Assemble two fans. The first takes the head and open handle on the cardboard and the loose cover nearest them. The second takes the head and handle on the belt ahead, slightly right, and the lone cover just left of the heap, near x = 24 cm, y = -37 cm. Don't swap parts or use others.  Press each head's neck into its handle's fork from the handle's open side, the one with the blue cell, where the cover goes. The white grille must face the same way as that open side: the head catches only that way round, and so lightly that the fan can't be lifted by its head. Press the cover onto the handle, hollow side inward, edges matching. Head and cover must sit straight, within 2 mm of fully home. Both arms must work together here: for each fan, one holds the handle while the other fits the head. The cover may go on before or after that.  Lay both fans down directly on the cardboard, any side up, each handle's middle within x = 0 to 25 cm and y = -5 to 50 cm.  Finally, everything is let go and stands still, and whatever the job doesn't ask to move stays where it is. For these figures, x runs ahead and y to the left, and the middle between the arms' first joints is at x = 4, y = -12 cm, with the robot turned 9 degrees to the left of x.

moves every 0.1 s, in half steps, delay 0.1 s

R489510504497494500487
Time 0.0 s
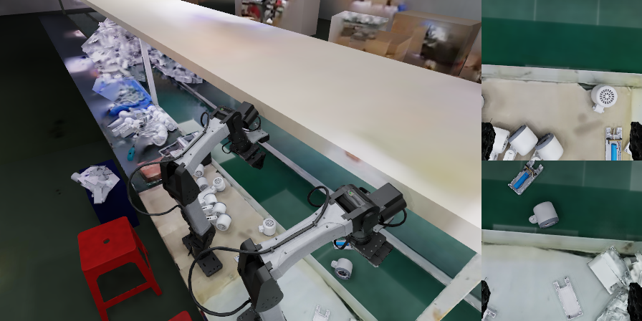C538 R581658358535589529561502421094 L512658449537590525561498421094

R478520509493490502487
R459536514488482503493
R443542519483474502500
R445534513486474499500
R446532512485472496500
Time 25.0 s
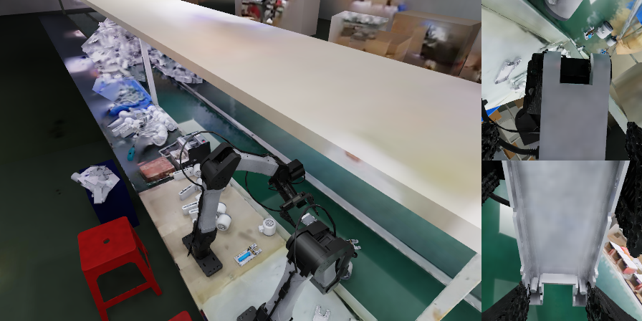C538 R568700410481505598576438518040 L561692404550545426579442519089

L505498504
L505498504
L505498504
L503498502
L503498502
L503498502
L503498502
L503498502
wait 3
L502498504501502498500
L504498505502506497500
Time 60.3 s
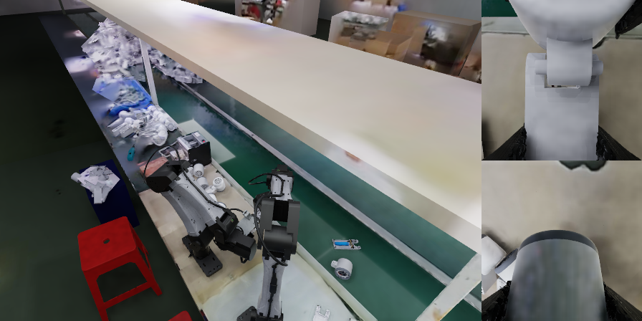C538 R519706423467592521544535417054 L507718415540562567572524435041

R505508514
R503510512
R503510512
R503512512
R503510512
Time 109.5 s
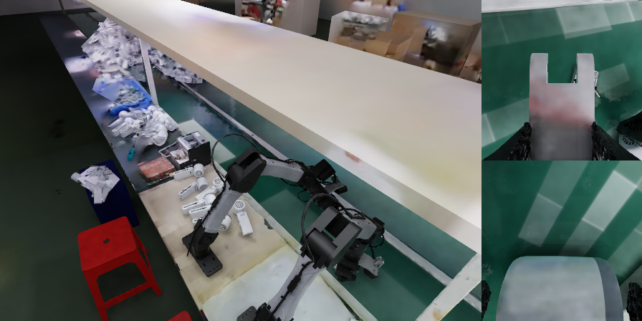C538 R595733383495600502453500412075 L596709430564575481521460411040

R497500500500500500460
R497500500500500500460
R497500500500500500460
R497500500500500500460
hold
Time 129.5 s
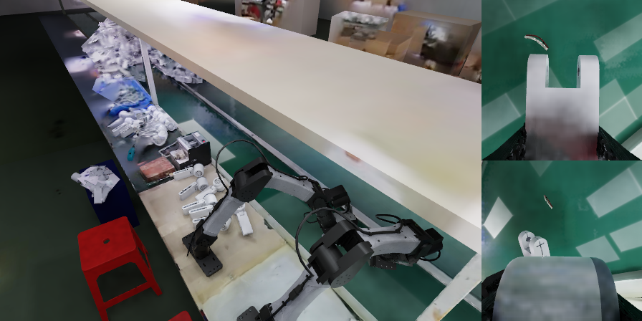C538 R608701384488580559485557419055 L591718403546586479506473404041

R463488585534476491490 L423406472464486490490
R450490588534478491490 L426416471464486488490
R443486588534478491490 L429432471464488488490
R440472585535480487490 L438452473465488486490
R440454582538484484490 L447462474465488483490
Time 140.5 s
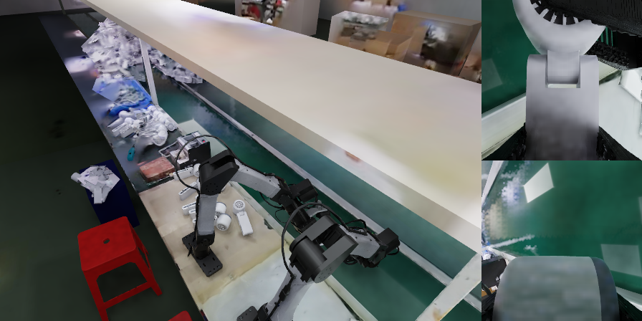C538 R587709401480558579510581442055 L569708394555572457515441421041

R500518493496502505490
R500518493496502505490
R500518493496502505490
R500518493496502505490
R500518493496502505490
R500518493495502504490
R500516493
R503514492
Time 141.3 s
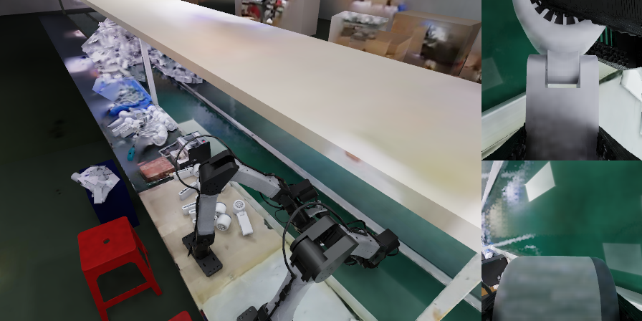C538 R587710401479557579509582443055 L569709394554572457516441421041

R503512492
R503512492
R503512492
R503512492
R503512492
R503512492
R503512492
R503510492
R502510494
R502508494
R502508494
R502508494
R502508494
R502508494
R502508494
R502508494
R502508494
R502508494
R501504498497500500490
R500500500500500500490
R500500500500500500540
R500500500500500500540
R500498500500500500533
R486482515507494500500 L498502493
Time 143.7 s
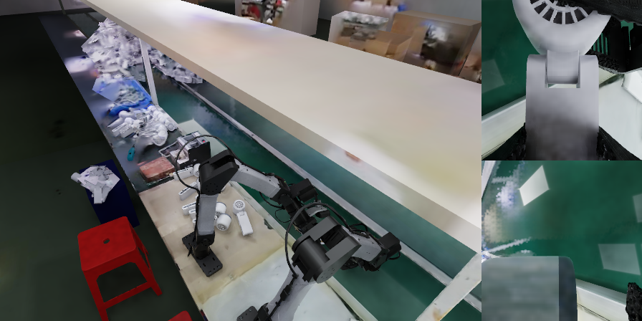C538 R589713399481561577507579439094 L569708395555572458517442420041

R484478518508492499500 L499502492
R484478518507494500500 L499502492
R484478518507494500500 L498502493
R487472510507494500500 L498502493
R489466502507494500500 L498502493
R495452484508494499500 L498502493
R501438466508494499500 L498502493
R504422448507494500500
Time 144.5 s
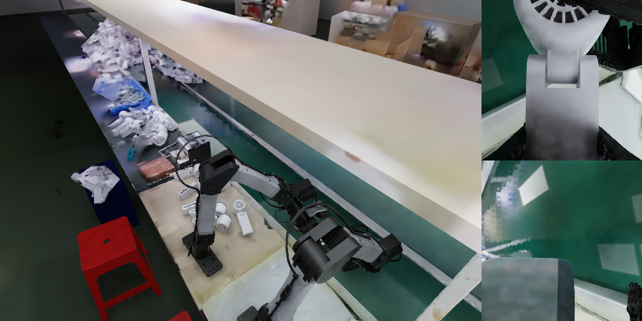C538 R589712397481561577508579440094 L569708394555572457515441421041

R509408439508494499500 L499504504
R498420456508494499500 L500504507
R492422458508492499500 L500504507
R488414463508490499500
R491412478511490496500 L486494492500498503490
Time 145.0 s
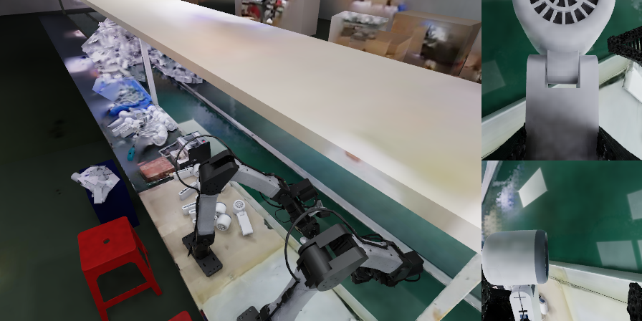C538 R594705383481561576505579438094 L569709396555573459516442420041

R491422488512492494500 L475486493503494502490
R481442505511492498500 L448474498513484503490
R481448515511492498500 L423466499522474501490
R487448520511494496500 L432476496518478503490
R493448522512494494500 L427494497519474505490
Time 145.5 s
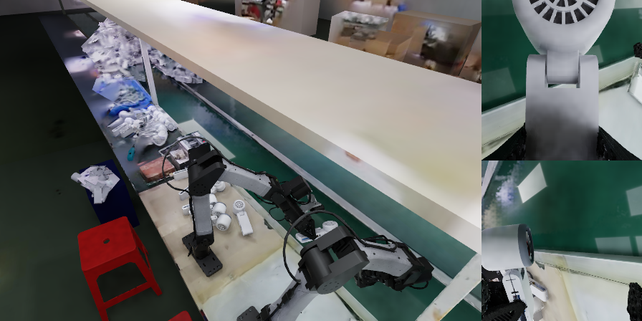C538 R593702378479561576506578438094 L563701398563573473523449417041

R496448522512496494500 L415518506523468510490
R496448522512496494500 L396534508529462512490
R495448524512496494500 L396524514532458507490
R496448522512496494500 L429518517524468505490
R496448522512496494500 L426526524524464508490
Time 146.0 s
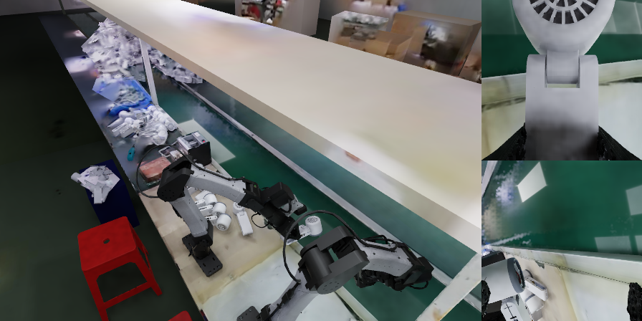C538 R593702378479561576506578438094 L548702397566575495537462415041

R496448522512496494500 L418534525526460509490
R496448522512496494500 L424534520523468510490
R496448522512496494500 L420538522524466508490
R494454521512496494500 L417544530528460509490
R491458521511496496500 L423546529526464509490
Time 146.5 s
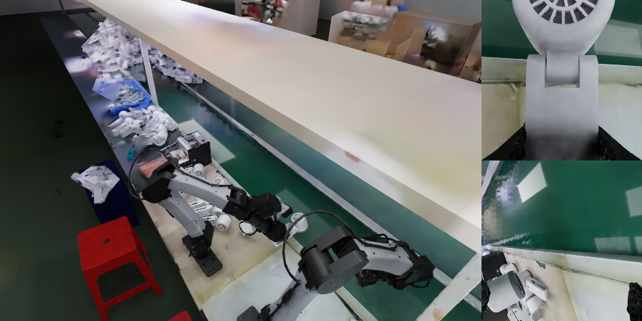C538 R594701379479561576507579438094 L537705400565574517553472420041

R491458521511496496500 L418550528528464509490
R493458520511498496500 L419550536531460506490
R493458520511498496500 L418552538530462507490
R493458520511498496500 L422548536528466506490
R493458520511498496500 L431540541526468502490
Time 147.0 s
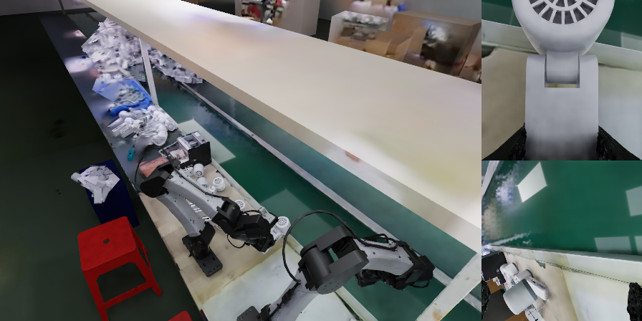C538 R594701379479561576507579438094 L527712399560572533564481425041

R493458520511498496500 L435536539526472502490
R493458520511498496500 L448528536524478505490
R494460518511498496500 L459528531518484509490
R495464516511498496500 L464532528516488512490
R495476514508498499500 L465536523515494514490
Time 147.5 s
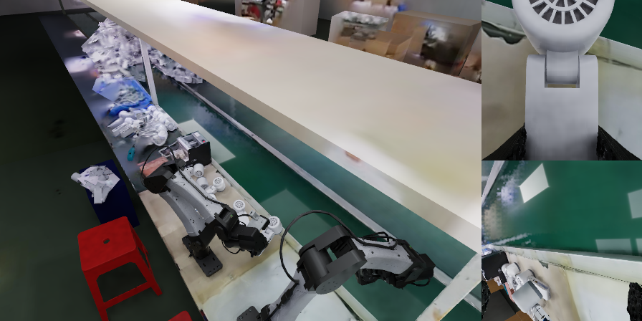C538 R594698379480560577509580440094 L521716401558569543572482433041

R496488509 L467534520515496514490
R496490509 L471532515512498511490
R497492508 L476530512510500510490
R498492509 L476530509510502510490
R498492509 L477528510510502510490
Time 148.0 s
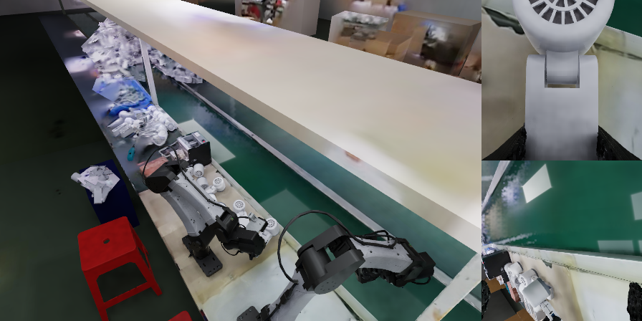C538 R593697380480559578509580441094 L520720402555571544573484434041

R498492509 L478524509510502510490
R497492508 L477520510510500510490
R497494508 L477520510510500510490
R497494508 L477518510510502510490
R498494506 L477518510510502510490
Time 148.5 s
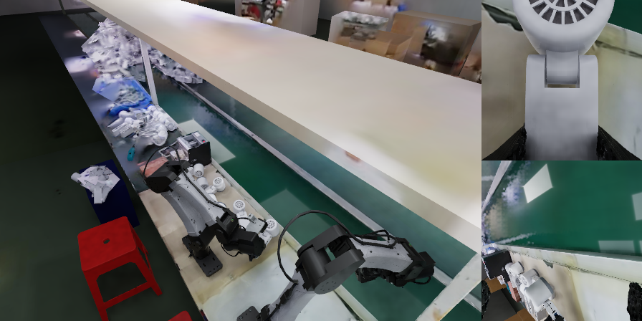C538 R593696380480559578509581442094 L520721402555571544573484434041

R498496506 L476518512512502511490
R498496506 L476518512512502511490
R498496506 L476518512512502511490
R498496506 L476518512512502511490
R498496506 L476518512512502511490
R498496506 L476518512512502511490
R499496504 L479516511510500510490
R500496503 L483510512510500507490
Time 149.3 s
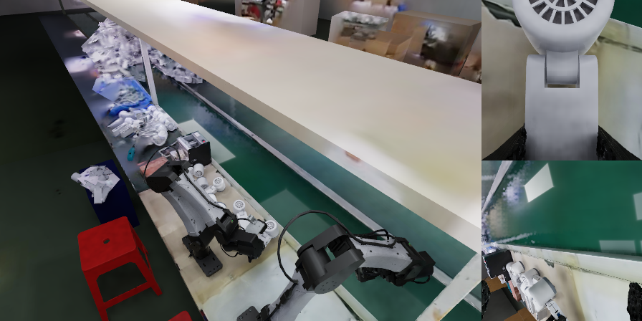C538 R593696381480558579509581442094 L519722401555571544573485433041

L487504513508498506490
L489502512506498505490
L490500513508498503490
L490500513508498503490
L490500513508498503490
L489500512506498505490
L490500513506498505490
L492500511506498502490
L494500508
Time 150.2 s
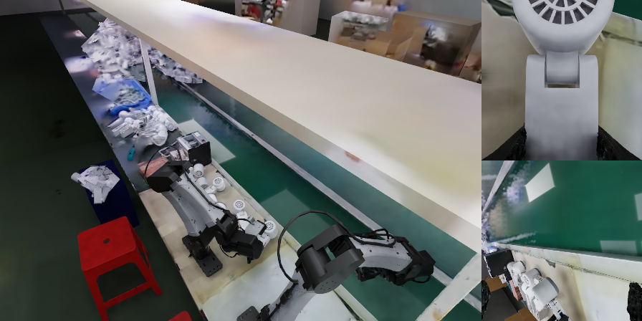C538 R593696381479558579509581443094 L518723402554572544573487433041

L494500508
L494498508
L494500508
L494500508
L494500508
L494500508
L494500508
L494498508
L494498508
L495500506
L496500505
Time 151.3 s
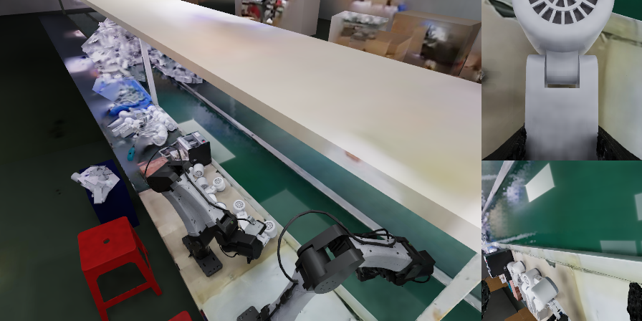C538 R593696381480558579509581443094 L518723402553571545573488433041

L496500505
L496500505
L496500505
L496500505
L496500505
L496500505
L498500503
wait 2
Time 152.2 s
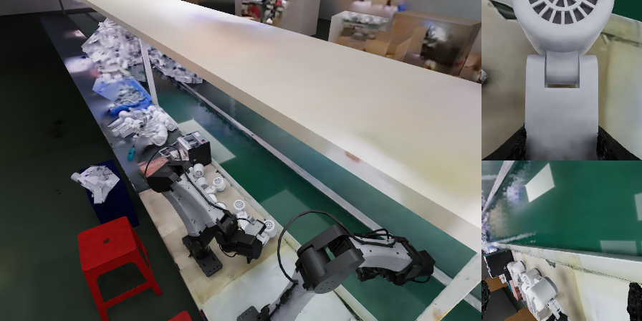C538 R593696381480558579509581443094 L517723403553571547573489433041

hold
L496502502500500503490
L493506502501500506490
L488512503501500508490
L485520503502500511490
L486518502502502511490
L486518502502502511490
L487516500500502510490
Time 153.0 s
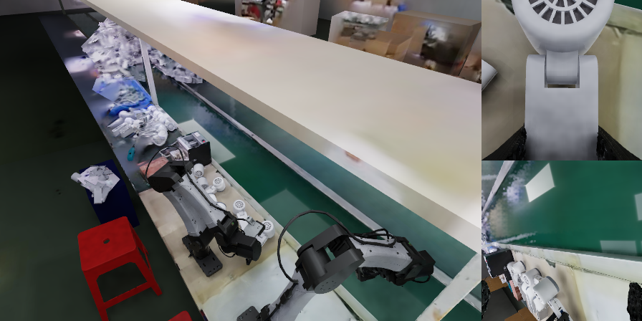C538 R593696381480558579509581443094 L515725404550572548574494433041

L486518499499502512490
L486520499499502512490
L484522498497502513490
L484520498497502513490
L485518496497502510490
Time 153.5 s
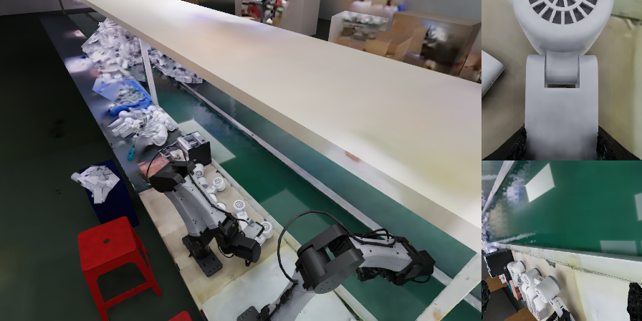C538 R593696381480558579509581443094 L513727405546573550574499433041

L488514496496502509490
L491512496497502508490
L492510494495502506490
L494510495495502506490
L495510494495502506490
L495510494495502506490
L495510494495502506490
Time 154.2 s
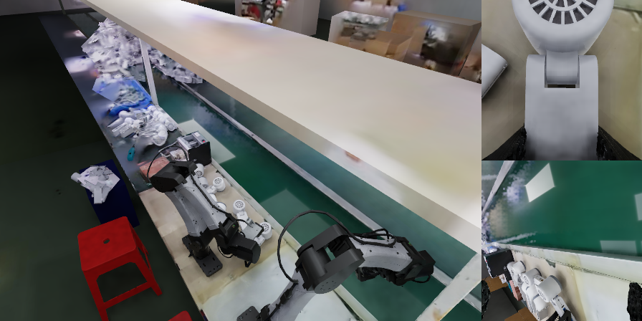C538 R593696381480558579509581443094 L513728405545574550574500433041

L495508494495502506490
L495508494495502506490
L495508494495502506490
L495508494495502506490
L495508494495502506490
L496506495
L498504496
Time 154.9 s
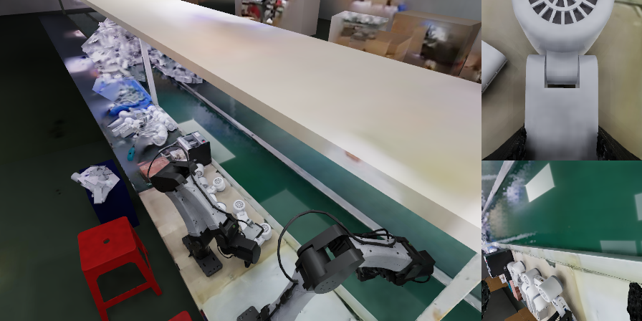C538 R593696381480558579509581443094 L512729404544575549574501432041

hold
hold
hold
hold
L501498498500500500533
L501498498500500500533
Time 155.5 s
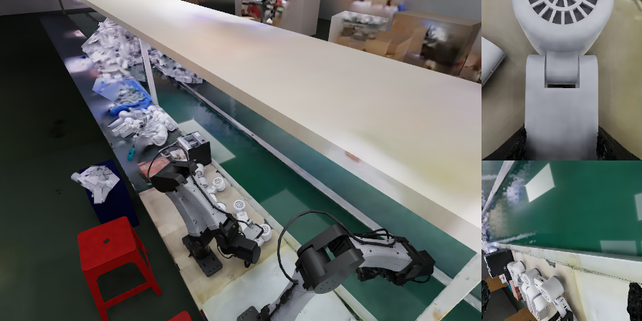C538 R593696381480558579509581443094 L512729404544576548573501432043

L501498498500500500529
hold
hold
hold
hold
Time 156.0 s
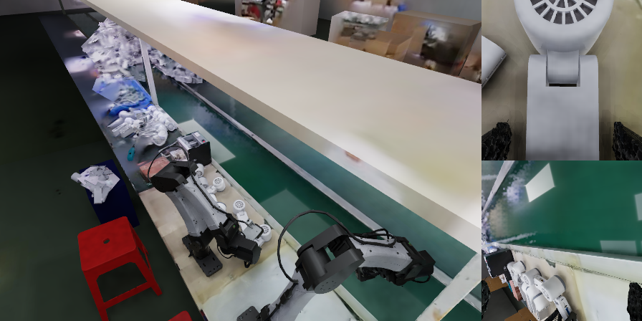C538 R593696381480558579509581443094 L512729404543576548573501432072

L503488500
L503480500
L503456500
L504436498
L503416500
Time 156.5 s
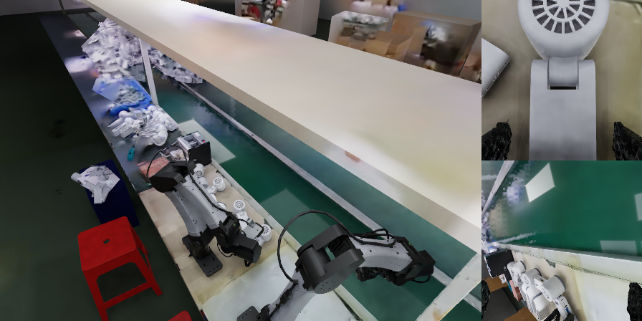C538 R593696381480558579509581443094 L512726404543576548573502432072

L495412504
L487430507
L481452508504500505500
L481478508502500507500
L487490507
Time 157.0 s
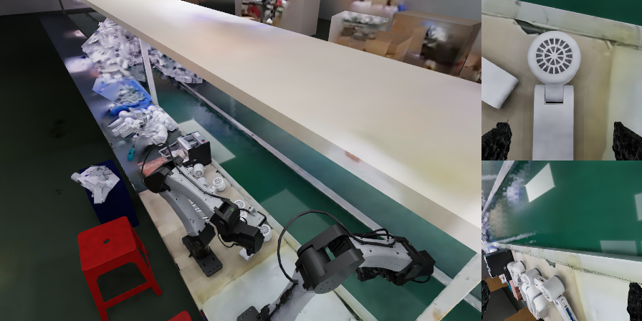C538 R593696381480558579509581443094 L513712404544576548573500432072

L493492502
L498492499
L502492497
L502492497496500495500
L504492495496500495500
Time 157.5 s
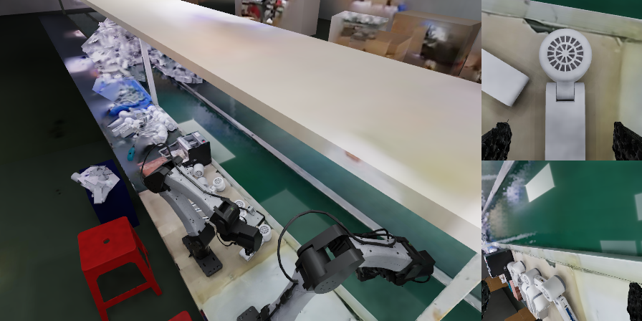C538 R593696381480558579509581443094 L512712405542576549573504432072

L504492495496500495500
L504492498496500495500
L504492498496500495500
L504492498496500495500
L504492495496500495500
L504492495496500495500
L502492497
L504492498
L504494498
L504494498
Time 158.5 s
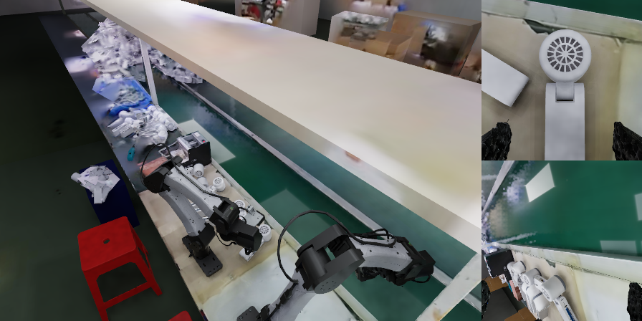C538 R593696381480558579509581443094 L512711405542576549573503432072

L502494497
L504494495
L502494497
L504494498
L504494498
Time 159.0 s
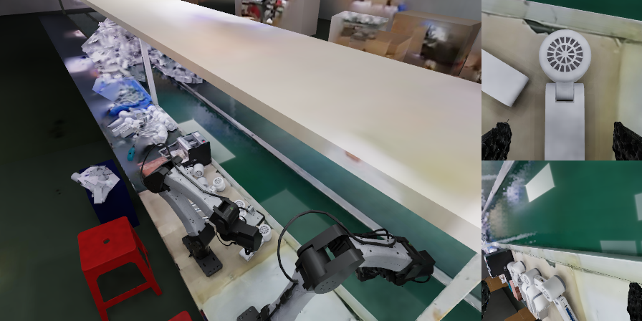C538 R593696381480558579509581443094 L512711405542576549573503432072

L504494498
L504494495
L504494495
L502494497
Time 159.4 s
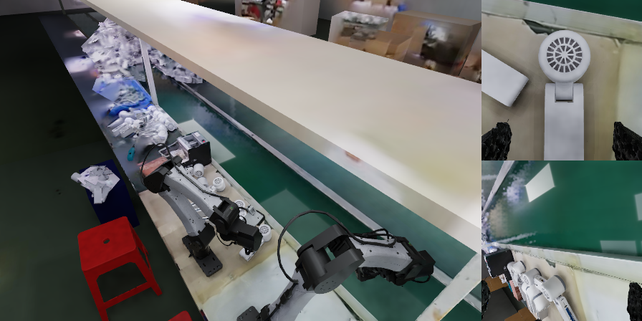C538 R593696381480558579509581443094 L512711405543576549573503432072

done
